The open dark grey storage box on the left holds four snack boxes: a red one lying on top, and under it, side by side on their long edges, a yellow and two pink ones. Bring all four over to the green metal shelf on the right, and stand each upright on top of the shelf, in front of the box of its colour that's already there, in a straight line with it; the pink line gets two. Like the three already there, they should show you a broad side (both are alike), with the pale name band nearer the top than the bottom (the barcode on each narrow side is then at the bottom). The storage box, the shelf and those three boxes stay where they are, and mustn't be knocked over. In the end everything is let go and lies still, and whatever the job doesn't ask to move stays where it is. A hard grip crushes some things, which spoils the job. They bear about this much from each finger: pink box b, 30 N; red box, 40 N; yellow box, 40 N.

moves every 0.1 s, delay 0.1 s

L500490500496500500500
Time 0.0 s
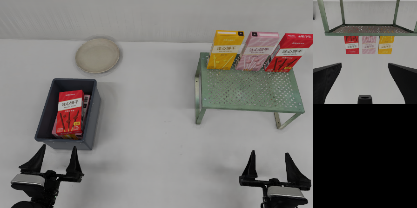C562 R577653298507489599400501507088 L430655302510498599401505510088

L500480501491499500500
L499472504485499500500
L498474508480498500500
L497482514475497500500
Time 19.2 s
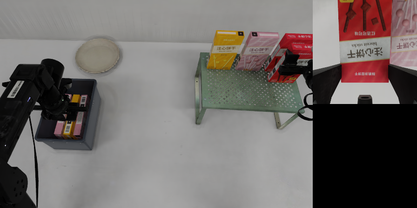C562 R601622362506525597400500506074 L426670329502600499400503506027

L498499501
hold
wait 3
L499502500
L499505500500499500500
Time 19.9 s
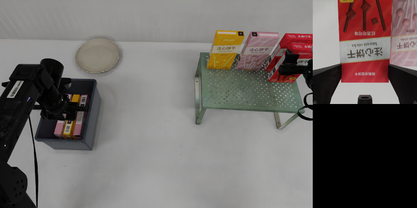C562 R601622362506525597400500506074 L426670329502600500400502506027

L499506500
R500501501 L500507500
R500503501 L500508500
R501504501 L500507500
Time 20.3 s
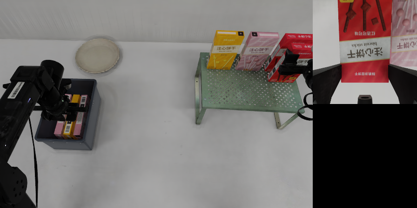C562 R601622362506524597400500506074 L426673329502600500400502505027

R501505500 L500508500
R501507500 L500509499
R500506500 L500507499
R500506500 L500507500
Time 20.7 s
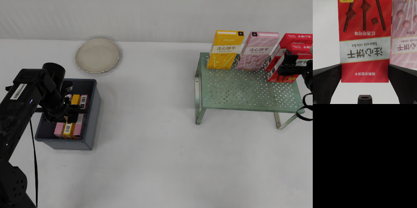C562 R601623362506524597400500506074 L426675329502600500400502505027

R500506500 L500508500
R500506500 L500507500
R500506499 L500504500
R500507499 L500503500
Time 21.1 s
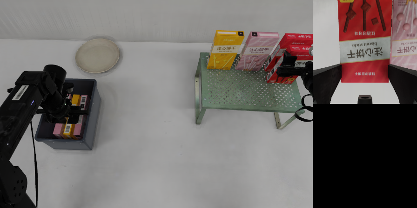C562 R601624362506524597400500506074 L426677329502600500400502505027

R500506499 L500502499
R500506499 L500502499
R500506499 L500502499
R500506499 L500502499
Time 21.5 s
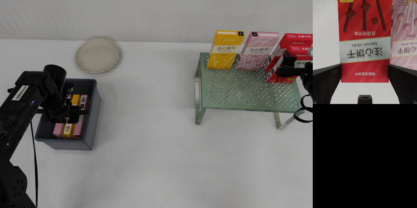C562 R601624362506523597400500506074 L426677329502600500400502505027

R500506499
R500506499
R499506499
R499505499
R500505499
R500505499
R500505499
R500505499
R500504499
R500504499
R500500500500500500500
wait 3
R500501500500500500515 L500500500500500500494
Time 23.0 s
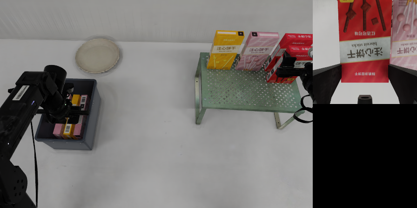C562 R601624362506523597400501506074 L426677329502600500400502505027

R500500500500500500515 L500500500500500500494
R500499500500500500510 L500500500500500500488
R500489502504500499500 L500500500500500500488
R501487502505500499500 L500500500500500500489
